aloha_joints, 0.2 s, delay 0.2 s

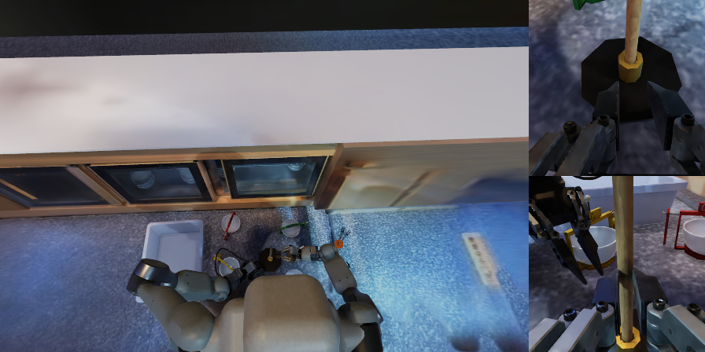R joints -57 68 6 56 11 32 -70, 335 -22 131, 7 97 -24, 100 -7 1, 12. L joints 17 -45 95 -92 -51 -19 -23, 299 42 92, 45 -65 -61, -82 -57 0, 22. Camera 37 43 1508, 50 -3 -87, -5 -100 1
[0.300, -0.783, 1.661, -1.611, -0.893, -0.335, -0.408, 0.22, -0.988, 1.184, 0.102, 0.976, 0.199, 0.566, -1.228, 0.12]

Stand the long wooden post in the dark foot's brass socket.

[0.300, -0.783, 1.661, -1.611, -0.893, -0.335, -0.408, 0.22, -0.967, 1.189, 0.074, 0.927, 0.210, 0.598, -1.218, 0.09]
